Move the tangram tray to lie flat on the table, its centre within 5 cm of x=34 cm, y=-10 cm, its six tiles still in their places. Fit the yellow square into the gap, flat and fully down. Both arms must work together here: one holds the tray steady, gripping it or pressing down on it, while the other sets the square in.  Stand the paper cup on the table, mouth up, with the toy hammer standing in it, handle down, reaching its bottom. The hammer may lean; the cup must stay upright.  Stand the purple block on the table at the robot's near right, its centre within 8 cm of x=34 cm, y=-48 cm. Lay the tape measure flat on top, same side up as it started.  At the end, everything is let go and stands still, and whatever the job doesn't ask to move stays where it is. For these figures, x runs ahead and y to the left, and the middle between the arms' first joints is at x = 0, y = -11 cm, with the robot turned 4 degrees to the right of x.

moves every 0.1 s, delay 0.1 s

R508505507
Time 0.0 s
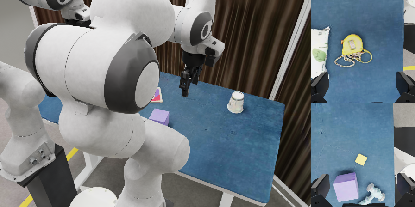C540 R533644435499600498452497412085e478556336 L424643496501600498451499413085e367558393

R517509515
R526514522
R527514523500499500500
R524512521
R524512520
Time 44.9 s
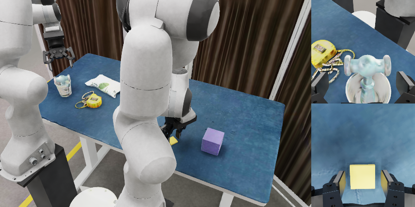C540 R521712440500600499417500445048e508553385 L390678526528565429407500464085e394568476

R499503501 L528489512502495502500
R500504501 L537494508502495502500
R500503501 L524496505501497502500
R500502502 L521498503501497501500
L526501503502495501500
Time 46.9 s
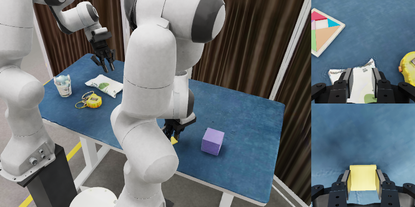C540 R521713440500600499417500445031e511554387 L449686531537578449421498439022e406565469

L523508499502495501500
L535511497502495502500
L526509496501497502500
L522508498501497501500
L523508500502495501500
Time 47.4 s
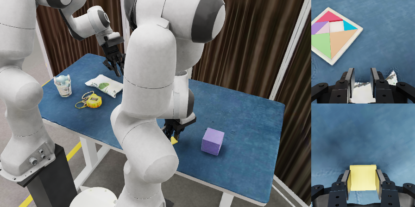C540 R521713440500600499417500445031e511554387 L460690531539580454426498433022e411567468

Re505501498 L534513497503495502500
Re505501498 L526511495502497502500
L521510497502497501500
L519508500501496501500
L524511497502496501500
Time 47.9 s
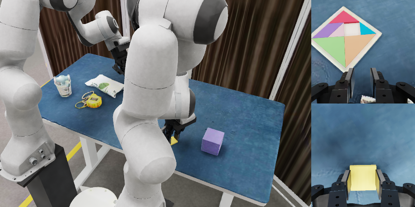C540 R521713440501600500417500445031e512554386 L474696530540583461431499428022e415569468

L522512496502497501500
L512506499
L507504499500499501500
L508504499500498501500
L509506498
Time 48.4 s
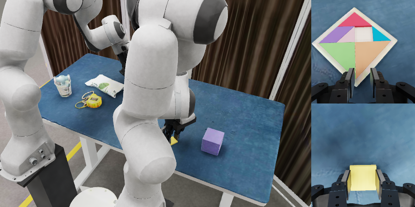C540 R521713440500600499417500445031e512554386 L481701529540584464434499425022e419571468

L508505498
L506504499501499501500
L506503500
L507504498
L505503498500499500500
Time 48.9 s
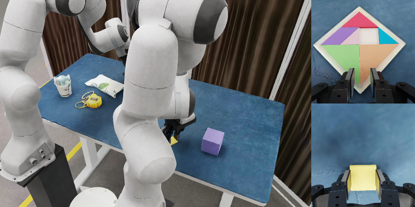C540 R521713440500600499417500445031e512554386 L484703528540585465435500424022e421572469

L502501500
hold
L500498499
L500498499
L500498499
hold
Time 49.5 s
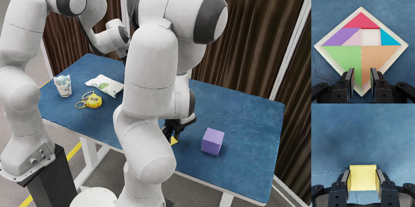C540 R521713440500600499417500445031e511554386 L485704528541585466436500424022e421573469

hold
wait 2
R498491505 L500506502
R496482511500499500490 L501513504
R493483523500497499490 L501514504
R489490531500496500490 L502509503
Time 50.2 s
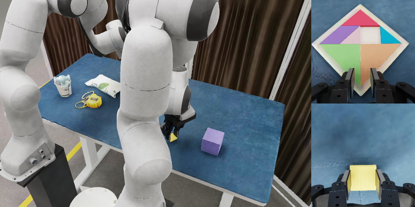C540 R520708444502600500418501443031e508553385 L484708529540585465435499424022e422574470

R488496536500497502490 L502503502
R492498534500497501490 L501503502
R490497535500496499490 L501505501
R486498535500496499490 L501506501
R495499521 L501504501
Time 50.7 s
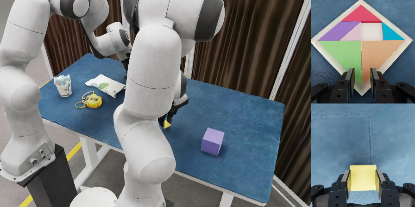C540 R513706462500600500422500437031e512556390 L485709529540585466435499424022e423575471

R496500522499498500490 L501504502
R492501527500497500490 L501505502
R488500539500497500490 L502506501
R495500523 L502504501
R496500520499498499490 L501504501
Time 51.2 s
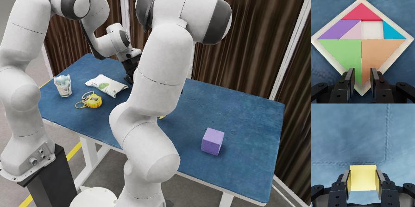C540 R509706475500600500425500434031e518560397 L485710529540585466436499424022e423576471

R493500526500497499490 L501504501
R487501538500496500490 L501504501
R494502524 L501504501
R497502521500498500490 L501504501
R494501527500497499490 L501504501
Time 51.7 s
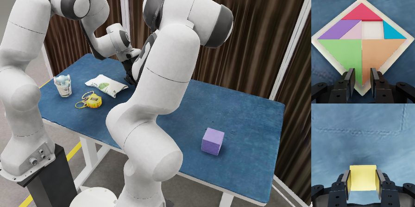C540 R505706487500600500429500430031e521565404 L485710529540585466436500424022e423576471

R488501539500496499490 L501504501
R493502524 L501504501
R497502520500499499490 L501504501
R497502521500498499490 L500504501
R492502528500497500490 L500504501
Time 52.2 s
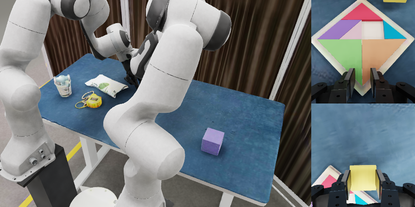C540 R501706500500600500432500426031e522570411 L485710529540585466436500424022e423576471

R494503522 L500504500
R499502513500499499490e495506509 L500504500
R499502511e494504508 L500504501
R496502511500499499490 L500504500
R498502511 L500504501
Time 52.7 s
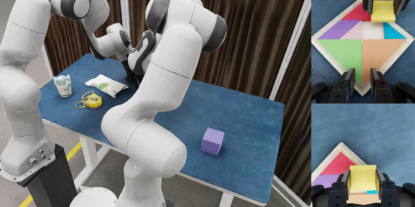C540 R497706508500600500434500425031e522574416 L485710529540585466436500424022e423576471

R501503509500499500490 L500504500
R500503508 L500504500
R498502508 L500504500
R498502509 L500504500
R500502507500499499490 L500504500
